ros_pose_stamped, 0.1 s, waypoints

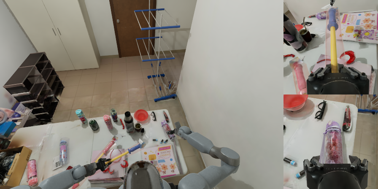R 568 -328 92, 51 15 -85, 27 -96 0, 83. L 310 241 193, 42 -59 -68, -90 -35 -25, 18. Camera -74 -5 1375, 68 -4 -73, -10 -99 -3
right_pose: {position: {x: 0.5683, y: -0.3277, z: 0.0916}, orientation: {x: -0.953, y: -0.129, z: -0.273, w: 0.039}}
right_gripper: {position: 0.0833}
left_pose: {position: {x: 0.3100, y: 0.2409, z: 0.1931}, orientation: {x: 0.729, y: -0.557, z: 0.381, w: 0.117}}
left_gripper: {position: 0.0185}

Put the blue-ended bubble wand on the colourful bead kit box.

right_pose: {position: {x: 0.5687, y: -0.3272, z: 0.0919}, orientation: {x: -0.951, y: -0.137, z: -0.274, w: 0.039}}
right_gripper: {position: 0.0836}
left_pose: {position: {x: 0.2833, y: 0.1195, z: 0.1980}, orientation: {x: 0.645, y: -0.644, z: 0.376, w: 0.168}}
left_gripper: {position: 0.0006}
